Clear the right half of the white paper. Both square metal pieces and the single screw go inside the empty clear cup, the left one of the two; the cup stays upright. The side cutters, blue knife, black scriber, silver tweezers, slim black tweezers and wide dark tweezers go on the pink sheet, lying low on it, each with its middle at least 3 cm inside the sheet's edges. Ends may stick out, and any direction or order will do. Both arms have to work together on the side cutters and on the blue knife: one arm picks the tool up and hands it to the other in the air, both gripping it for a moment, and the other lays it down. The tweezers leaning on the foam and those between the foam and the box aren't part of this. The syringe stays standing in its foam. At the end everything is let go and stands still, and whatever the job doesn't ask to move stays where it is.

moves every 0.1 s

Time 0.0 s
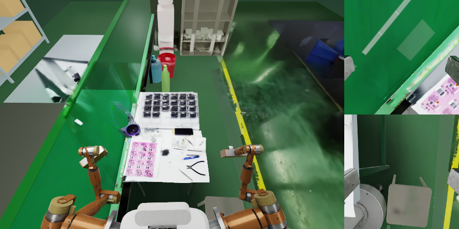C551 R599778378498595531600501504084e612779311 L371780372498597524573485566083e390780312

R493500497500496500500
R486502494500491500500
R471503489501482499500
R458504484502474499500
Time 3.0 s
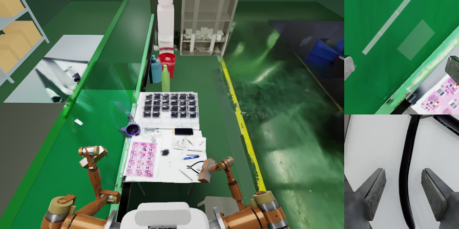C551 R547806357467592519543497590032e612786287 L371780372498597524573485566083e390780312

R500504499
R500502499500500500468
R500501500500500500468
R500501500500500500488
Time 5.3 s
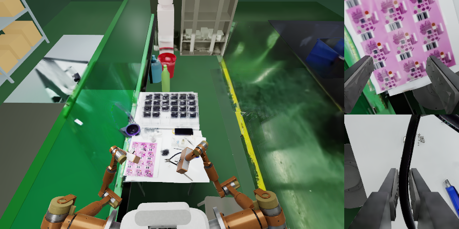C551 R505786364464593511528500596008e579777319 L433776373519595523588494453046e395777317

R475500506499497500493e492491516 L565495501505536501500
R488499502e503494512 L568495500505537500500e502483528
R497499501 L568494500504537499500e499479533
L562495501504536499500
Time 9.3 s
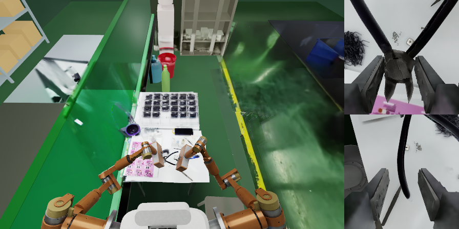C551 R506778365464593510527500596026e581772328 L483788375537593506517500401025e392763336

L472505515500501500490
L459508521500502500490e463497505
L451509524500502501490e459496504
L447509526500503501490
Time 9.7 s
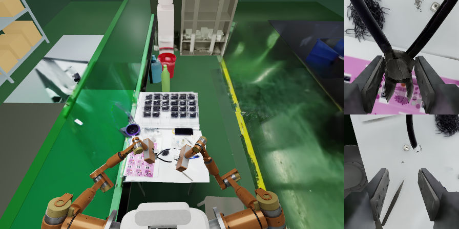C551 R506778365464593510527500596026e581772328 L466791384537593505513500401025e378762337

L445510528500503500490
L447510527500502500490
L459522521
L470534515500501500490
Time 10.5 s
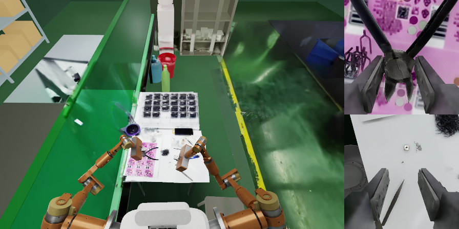C551 R506778365464593510527500596026e581772328 L443806395537593504509500400025e363764332

L500503500
hold
hold
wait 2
L500500500500500500514
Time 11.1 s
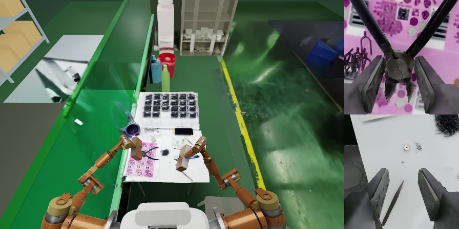C551 R506778365464593510527500596026e581772328 L443806395537593504510500400028e363764332

L500499500500500500512
L500499499500500500506
hold
hold
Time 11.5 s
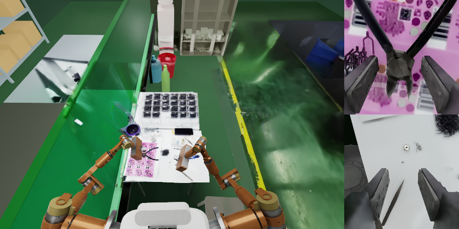C551 R506778365464593510527500596026e582772329 L443806396537593504510501400037e363764332

hold
R506505507500496497500 L500494500
R512509513499492494500 L500488500
R524517527498485486500 L501474499
R534524539497479480500 L502461499500501499500
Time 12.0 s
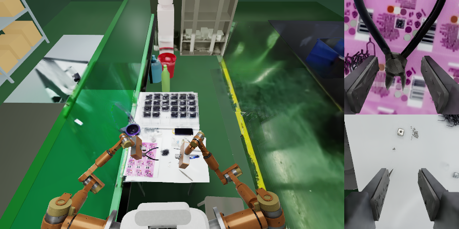C551 R512785372477597502508499600026e585767336 L444799394537593503509500400037e364762334

R537529543499479479507 L506457495500504497500
R534532540500480480507 L510460491500507495500
R521527526501489488500 L509471492501506495500
R507522509501498497500 L505484495501503497500e504500501
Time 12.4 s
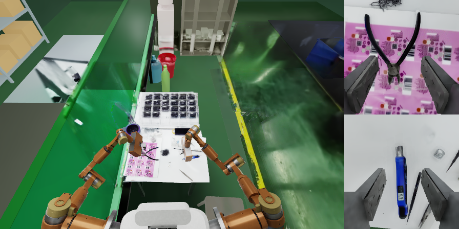C551 R523796386499600501486499599032e589759347 L447784392543590501502500400037e364759338

R502512501 L502493497e505502500
R501504500e497504496 L501498499
Re496502497
hold
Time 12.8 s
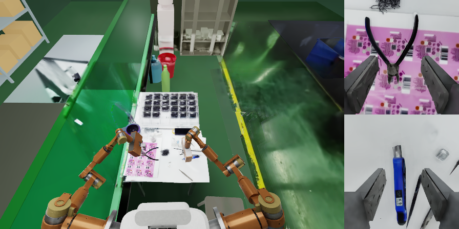C551 R524798386499600501486499599032e589761345 L447783391544590501501500400037e365759338

hold
hold
R503506498500498500500
R506513495500497500500
R504518496
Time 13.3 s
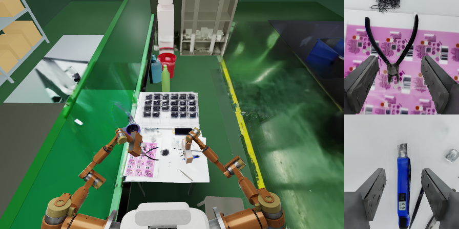C551 R525802385499600501483499599032e590762344 L447783391544590501501500400037e365759338

R501518498
R501512499
R501507500
R500504500
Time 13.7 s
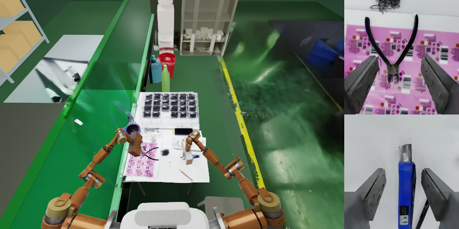C551 R525806384499600500483499599032e592764342 L447783391544590501501500400037e365759338

R499503500
R500501500500499500468
R500500500500499500468
R500500500500500500485
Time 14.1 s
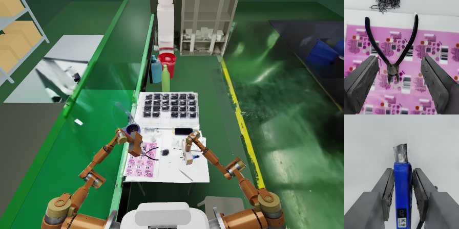C551 R525807384499600500482499598016e592764342 L447783391544590501501500400037e365759338

R500500500500500500485
R500500500500500500485
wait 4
R500492500 L503499498500498500500
R500484500 L506499497500496500500
R496470501500511500490 L513498493500492500500
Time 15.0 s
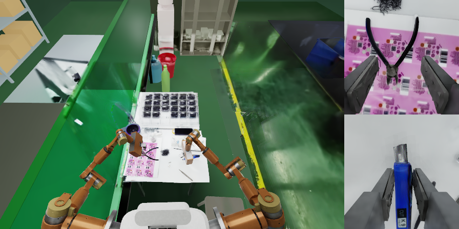C551 R525805384500600500482500598016e591763342 L448783391544590502504500400037e366760338

R492457501500522500490 L519497489500487500500
R488465501500531500490 L526495484500482500500
R485476501500538500490 L531495481500479500500
R485485501500540500490 L534494480500478500500
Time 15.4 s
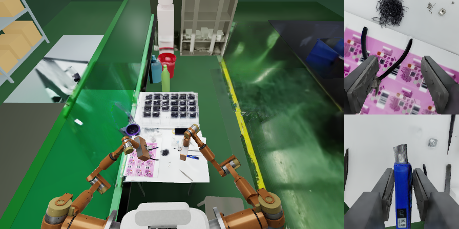C551 R520790385500600501536500593015e580760344 L460780384540590515535500406037e377765334

R484490501500539500490e466502489 L535493479500477500500
R484493501500539500490e467502488 L535493479500476500500
R484495500500540500490 L535493479500476500500
R484496500500540500490 L536493478500477500500
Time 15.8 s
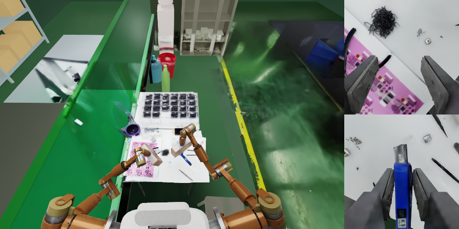C551 R515787386500600501579499561015e568761340 L473778377533590527563500423037e393769329

R484498501500540501490 L537493477500477500500e540493500
R484499500500540501490 L535493478500477500500e537488505
R485500500500540500490 L533494480500479501500
R485501500500537500490e483496496 L528494483500482500500
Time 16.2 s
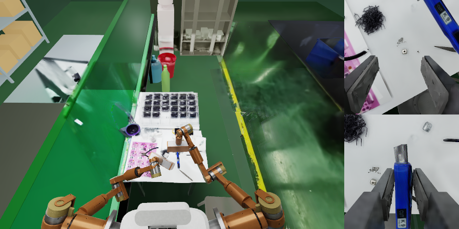C551 R508786386500600500600500496015e556760335 L489775367521591537588500452037e412765328

R486501500500534500490e488495498 L524494485500486500500e527487503
R491500502500524500490 L516496490500491500500e513485513
R495500502500514500490 L509498496500495500500
R497500500500507500490 L504499498
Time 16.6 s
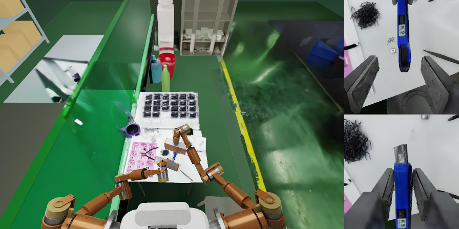C551 R504787386500600500594500465015e553759334 L495774364515591539593500464037e419761330

Re503499503 Le499496505
Re505499504 Le498497506
hold
hold
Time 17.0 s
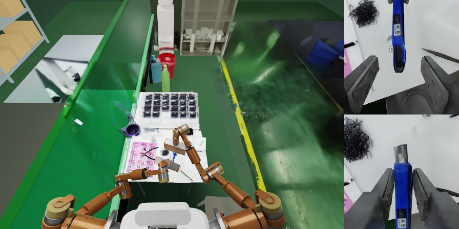C551 R504787386500600500593500464015e553759334 L495774363515591539593500464037e419761331

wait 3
L501506502
L501512505
L502522509500499500500e485496512
L503531512500498500500e481495515
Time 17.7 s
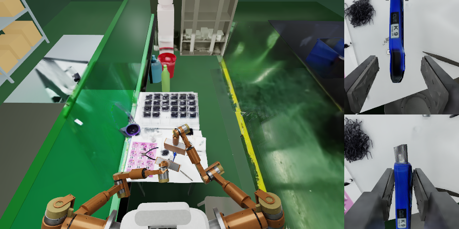C551 R504787386500600500593500464016e553759334 L497781365516591539594499465037e415760333

L502525511
L501516507
L501508503500500500462e495495508
L500503500500499500462e496494508
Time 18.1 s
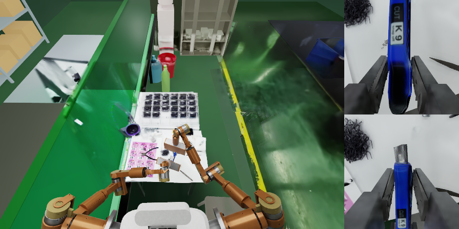C551 R504787386500600500593500463016e553759334 L497787368515591539594500466018e411760335

L500500500500500500482
L500500500500500500482
L500500500500500500482
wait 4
R500500500500499500518
R500500500500499500518
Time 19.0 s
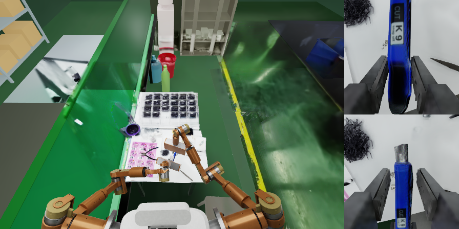C551 R504787386500600500593500464028e553758335 L497787368514591539594500466018e411759336

R502493505500501500509
R504486510e509489518
R505483513e510487521
R506483514
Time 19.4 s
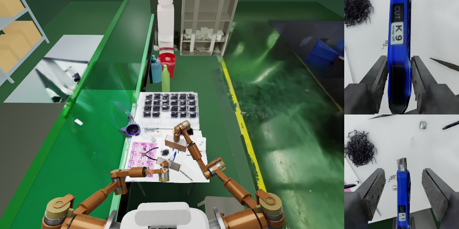C551 R505781390500600501593500463033e556755340 L497787368514591539594500466018e411759336

R503490507
R501497502
hold
hold
L493501503500499500490
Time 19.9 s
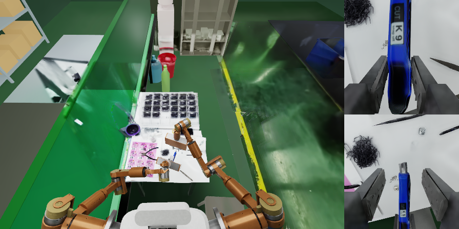C551 R506779391500600501593500463033e556753342 L497787368514591539594500466018e411759336

L486502506
L469503513500497501490e471498511
L455505519500495501490e459499513
L445506523501493500490
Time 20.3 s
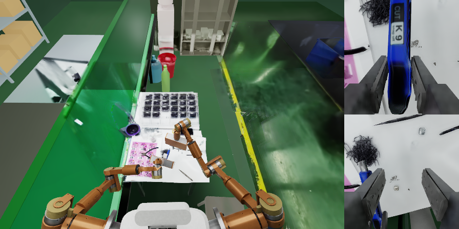C551 R506779391500600501593501463033e556753342 L482789374512591540596501471018e398759339

L443506523500493500490
L441507524500493500490
L442507523500494500490
L440507524500494500490
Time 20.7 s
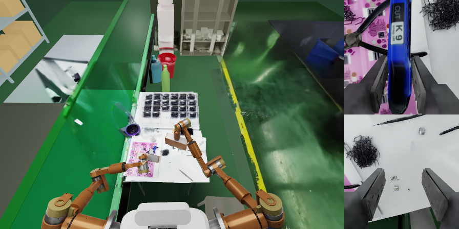C551 R506779391500600501593501463033e556753342 L457791384508591542598500480018e377761338

L440507524500493500490
L442507523500493501490e460504486
L441507524500494501490e461504483
L453520518500495500490
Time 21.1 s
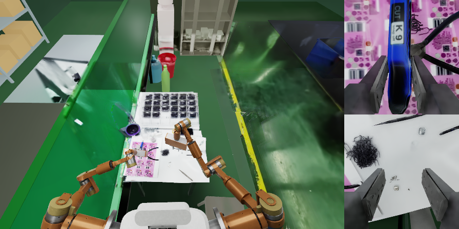C551 R506779391500600501593501463033e556753342 L433795394504590543599500489018e360762332

L464532514500496500490
L481529506
L494521501
L499513500
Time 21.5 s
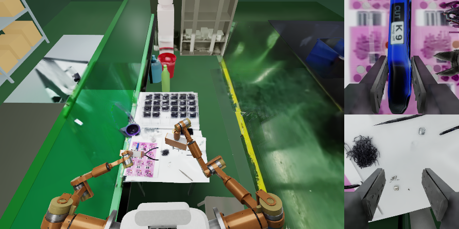C551 R506779391500600501593501463033e556753342 L426805396503591542600500492018e353764326

L500507499
L500503500
hold
hold
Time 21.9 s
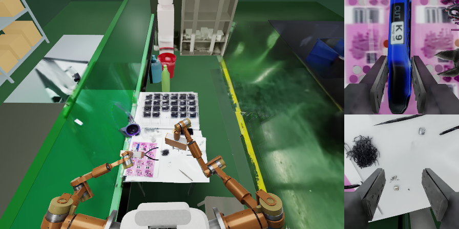C551 R506779391500600501593501463033e556753342 L426806396503591542600500492018e353764326

hold
L500500500500500500514
L500499500500500500512
L500500500500500500505
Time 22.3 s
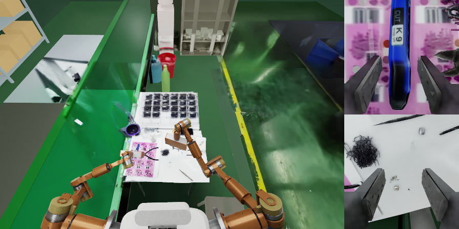C551 R506779391500600501593501463033e556753342 L426806396504591542600500492031e353764326

hold
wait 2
R503501500500494500500 L500491500
R507502500501489500500 L500482500
R515505501502478500500 L492465497498501500500
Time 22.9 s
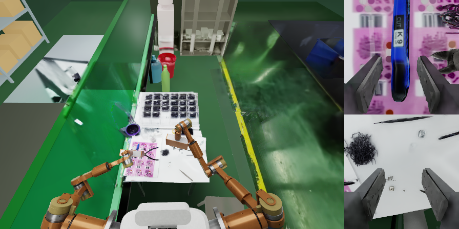C551 R508780391499600502597501477033e559754342 L426801395503591541600500491030e353763328

R522508501503467499500 L485452494497502500500
R527510502504463499486 L467457488494505501500
R527510501503461500486 L451469480490508502500e470488497
R529510501503460501494 L445476479489507502500e468490491
